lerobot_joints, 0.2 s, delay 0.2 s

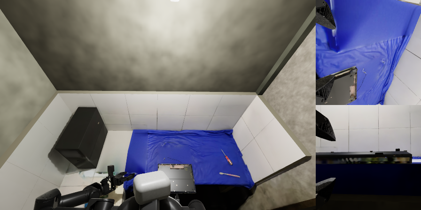R joints 42 0 9 -78 -94 -9 60, 195 -196 13, 100 -2 -1, -1 0 -100, 78. L joints 0 92 -53 -132 94 -12 5, 331 192 149, 58 -58 -58, -27 -80 53, 92. Camera -45 -29 1367, 70 0 -72, 1 -100 1
{"right_j1.pos": 41.9, "right_j2.pos": -0.1, "right_j3.pos": 9.2, "right_j4.pos": -77.7, "right_j5.pos": -93.8, "right_j6.pos": -8.9, "right_j7.pos": 60.4, "right_grip.pos": 85, "left_j1.pos": 0.5, "left_j2.pos": 91.7, "left_j3.pos": -52.9, "left_j4.pos": -132.0, "left_j5.pos": 93.8, "left_j6.pos": -11.5, "left_j7.pos": 4.6, "left_grip.pos": 100}

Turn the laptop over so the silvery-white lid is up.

{"right_j1.pos": 36.0, "right_j2.pos": -4.3, "right_j3.pos": 14.7, "right_j4.pos": -79.0, "right_j5.pos": -98.7, "right_j6.pos": -13.7, "right_j7.pos": 54.9, "right_grip.pos": 70, "left_j1.pos": 0.5, "left_j2.pos": 91.7, "left_j3.pos": -52.9, "left_j4.pos": -132.0, "left_j5.pos": 93.8, "left_j6.pos": -11.5, "left_j7.pos": 4.6, "left_grip.pos": 100}
